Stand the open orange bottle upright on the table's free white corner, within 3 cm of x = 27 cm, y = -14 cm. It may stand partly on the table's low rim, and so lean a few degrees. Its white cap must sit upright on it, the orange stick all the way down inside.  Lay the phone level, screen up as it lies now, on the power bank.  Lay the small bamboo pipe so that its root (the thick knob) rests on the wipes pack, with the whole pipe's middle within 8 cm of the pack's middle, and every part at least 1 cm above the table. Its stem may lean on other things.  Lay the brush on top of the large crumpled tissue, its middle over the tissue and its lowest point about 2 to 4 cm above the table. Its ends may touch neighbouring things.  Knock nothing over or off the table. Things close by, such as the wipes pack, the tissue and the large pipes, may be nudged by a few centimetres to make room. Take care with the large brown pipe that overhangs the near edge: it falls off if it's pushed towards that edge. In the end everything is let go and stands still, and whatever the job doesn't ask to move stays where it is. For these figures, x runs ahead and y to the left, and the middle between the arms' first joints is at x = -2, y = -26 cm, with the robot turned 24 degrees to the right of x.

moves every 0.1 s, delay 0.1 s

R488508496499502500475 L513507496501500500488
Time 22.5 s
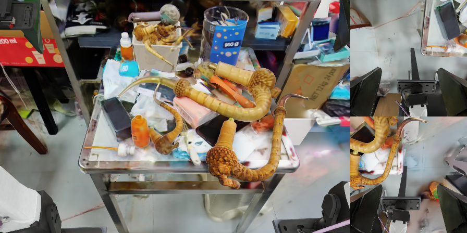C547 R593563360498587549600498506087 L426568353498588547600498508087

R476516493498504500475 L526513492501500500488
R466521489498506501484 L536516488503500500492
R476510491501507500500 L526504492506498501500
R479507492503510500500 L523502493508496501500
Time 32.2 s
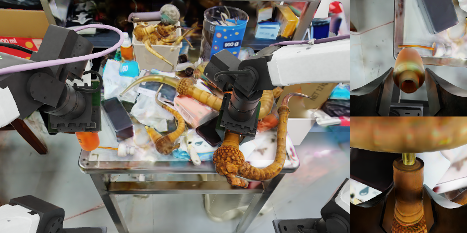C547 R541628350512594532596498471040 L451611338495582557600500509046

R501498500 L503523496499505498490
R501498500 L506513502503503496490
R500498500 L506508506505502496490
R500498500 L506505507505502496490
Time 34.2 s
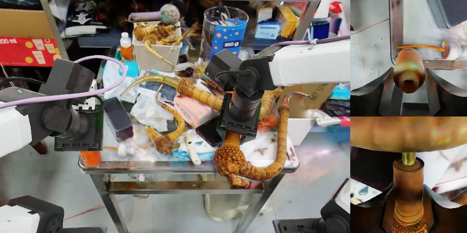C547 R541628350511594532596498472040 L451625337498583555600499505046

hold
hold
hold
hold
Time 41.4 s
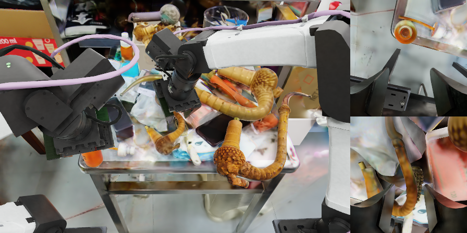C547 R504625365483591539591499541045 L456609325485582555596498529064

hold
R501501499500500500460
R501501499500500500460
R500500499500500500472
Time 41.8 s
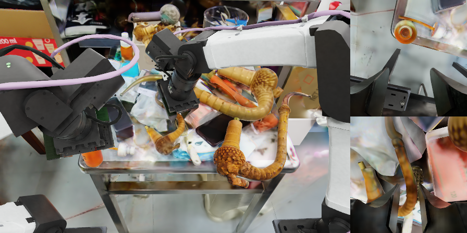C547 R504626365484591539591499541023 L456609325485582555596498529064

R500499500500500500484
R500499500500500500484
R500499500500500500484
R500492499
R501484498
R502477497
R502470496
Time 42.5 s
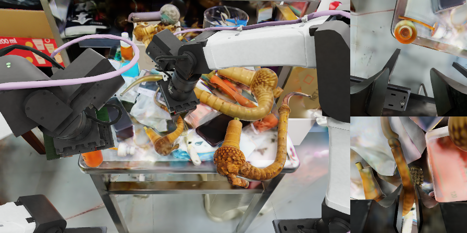C547 R504626365484591539591499541017 L456609325485582555596498529064

R502457495
R503447494
R505437492502500502490
R506430490503500503490
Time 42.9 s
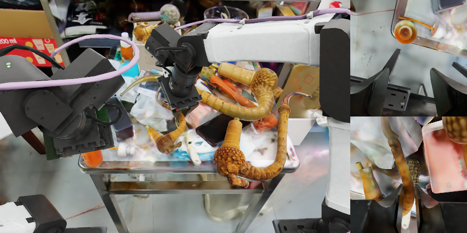C547 R505621364487592536591497541017 L456609325485582555596498529064

R507434490503500503490
R514437488503500503490
R521441486502499502490
R523447486
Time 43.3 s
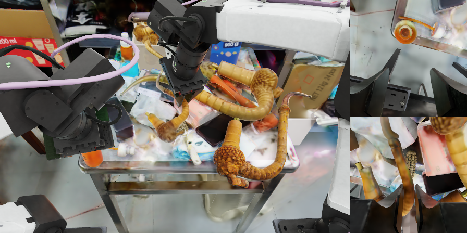C547 R507607362485591537591498541017 L456609325485582555596498529064

R530451489502497502490
R537456491503495503490
R546460493503494503490
R536470492502495502490
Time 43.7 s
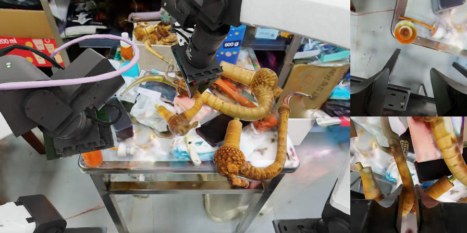C547 R515597360484591538591499543017 L456609325485582555596498529064

R535476490502493501490 L503500503498495500500
R535480490501492501490 L506501507497490499500
R543481489501491501490 L509499510497485498500
R534479493502493502490 L507498509499486498500
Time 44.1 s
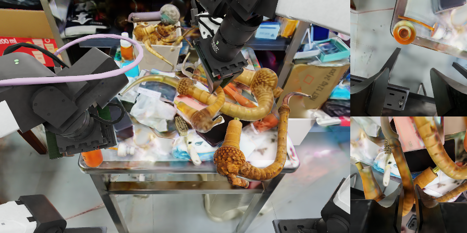C547 R526592359482591538589498546017 L458609326482583552595500532064

R534478491503492502490 L507496509500484497500
R534481488502491502490 L506495509500483496500
R541483486501491501490 L508495512499481497500
R533484488502493501490 L504496508499484498500
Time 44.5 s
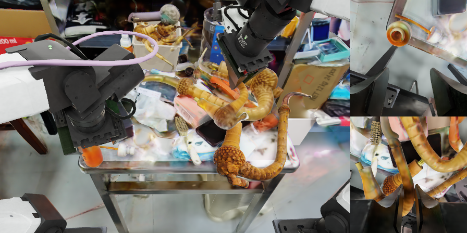C547 R538589359480590539587498549017 L461610329477586546590501543064

R532485486502492502490 L504497507499483498500
R533487484501492502490 L504497507498482498500
R541488482501492502490 L505497510497480498500
R531488485502493501490 L502498507498484498500
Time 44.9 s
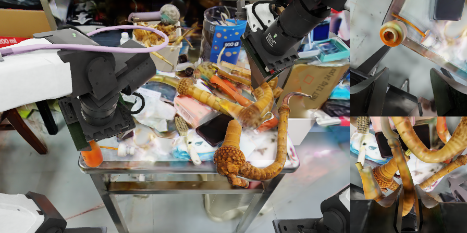C547 R550587358478590538586499551017 L464610332472587541584501554064

R529488483502492502490 L501498506498482498500
R531490483501492502490 L502498505497481499500
R539491481501492502490 L504498508496479499500
R529491483501493501490 L501499505497483499500
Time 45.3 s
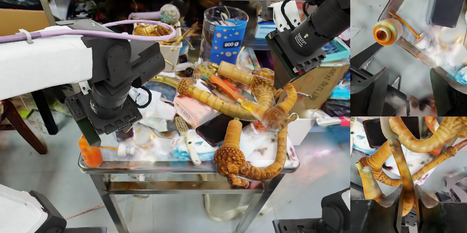C547 R561585356477589539585499553017 L467610335468588535576501565064

R526490482502491502490 L500499504496482499500
R528491482501490502490 L500498504496481499500
R537491480501491502490 L503499507495479499500
R526492482501491501490 L500499503496483500500
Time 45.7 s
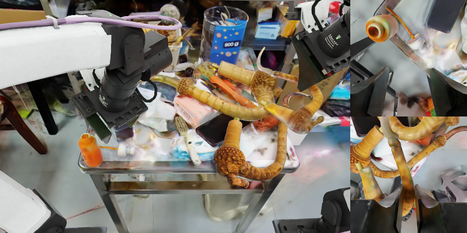C547 R573584353476589539584499554017 L469610338465589529566501575064

R508492484501490502490 L501499504494480500500
R495493487501491502490 L503499506493476500500
R493493490502494503490 L506501510492472499500
R494493491502495502490 L505504508491470499500
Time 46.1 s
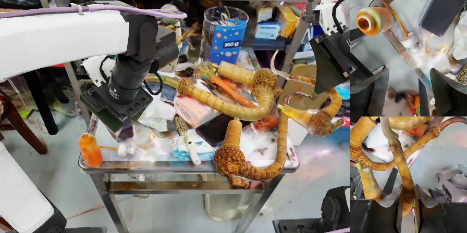C547 R579584352475589537582499558017 L473611342463591520553503585064

R495493491502497502490 L502508504490469499500
R495494492501497502490 L500511501490468500500
R497496495 L496516497490471500500
R499498498 L493519494491474501500
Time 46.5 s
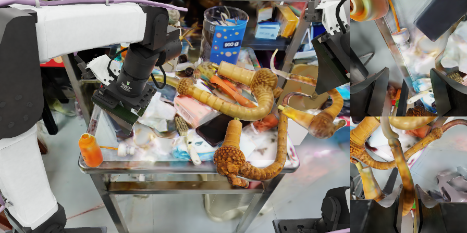C547 R578582350472588538580499560017 L476614347463593504529507595064

L490519491492479501500
L489519490493484501500
R500499502 L489519489493487502500
R500498502 L491515492495490501500
